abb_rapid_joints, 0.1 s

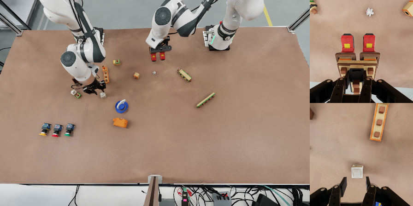R joints 67 13 -44 -143 21 153 162, 442 -364 74, 1 0 -100, -40 92 -1, 46. L joints -71 8 6 -125 -29 122 -54, 145 29 184, -42 -7 -91, 13 -99 1, 32. Camera 826 28 928, -33 -2 -94, 0 100 -2
T_ROB_R: MoveAbsJ [66.6,13.3,-43.9,-143.1,21.1,153.1,162.4], vmax, fine, tool0;
T_ROB_R: g_MoveTo 45.9;
T_ROB_L: MoveAbsJ [-71.2,8.5,5.9,-124.9,-28.5,121.8,-53.8], vmax, fine, tool0;
T_ROB_L: g_MoveTo 31.8;

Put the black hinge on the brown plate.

T_ROB_R: g_MoveTo 45.6;
T_ROB_L: MoveAbsJ [-71.5,12.9,4.6,-120.9,-29.3,121.0,-52.1], vmax, fine, tool0;
T_ROB_L: g_MoveTo 0.4;
